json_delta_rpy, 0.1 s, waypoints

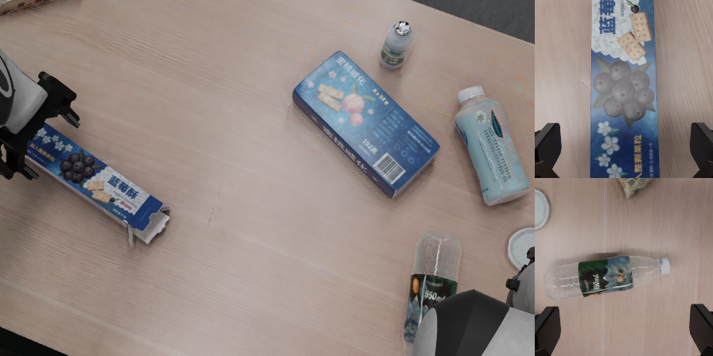R 321 -246 303, -2 1 -100, -100 -2 2, 85. L 374 377 89, -10 -33 -94, -97 26 1, 85. Camera 151 -25 1252, 24 9 -97, 34 -94 0

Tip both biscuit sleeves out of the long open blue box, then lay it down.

{"left": {"position": {"x": -0.7, "y": -9.1, "z": -29.5}, "rotation": {"roll": -0.1, "pitch": -0.5, "yaw": 0.1}}}
